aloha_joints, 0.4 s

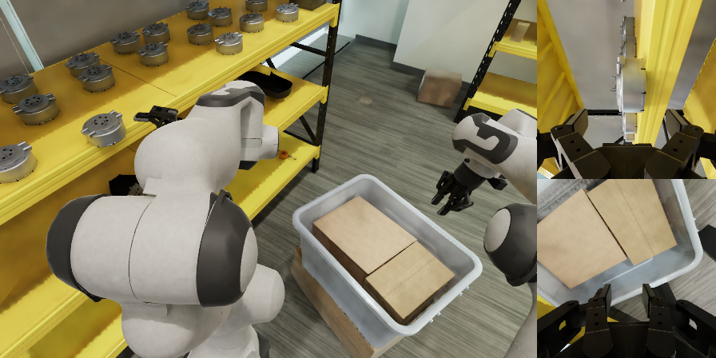R joints 6 37 8 -83 12 107 13, 635 -51 162, -26 24 -94, -77 -64 5, 35. L joints 25 -35 2 -160 90 87 -80, 164 621 440, -48 88 1, -1 0 -100, 85. Camera -202 -15 959, 57 40 -72, 58 -82 -1
[0.430, -0.611, 0.035, -2.789, 1.570, 1.526, -1.390, 1.00, 0.103, 0.643, 0.137, -1.448, 0.218, 1.873, 0.229, 0.42]

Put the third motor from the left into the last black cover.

[0.492, -0.612, 0.094, -2.788, 1.656, 1.596, -1.393, 1.00, 0.103, 0.643, 0.137, -1.448, 0.218, 1.873, 0.229, 0.42]
